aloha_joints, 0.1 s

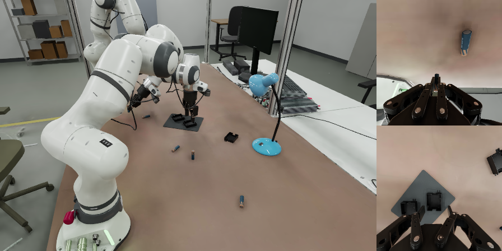R joints 43 45 9 -84 -7 127 42, 450 25 60, -2 -2 -100, 19 -98 2, 68. L joints -25 14 -18 -147 -28 122 -21, 131 257 52, -70 0 -72, 1 -100 0, 13. Camera 125 -1041 694, 24 82 -53, 96 -28 0
[-0.444, 0.238, -0.306, -2.568, -0.491, 2.122, -0.365, 0.15, 0.758, 0.780, 0.158, -1.469, -0.127, 2.212, 0.737, 0.77]

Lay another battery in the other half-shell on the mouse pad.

[-0.465, 0.160, -0.320, -2.584, -0.470, 2.168, -0.435, 0.00, 0.705, 0.756, 0.179, -1.476, -0.119, 2.060, 0.594, 0.41]
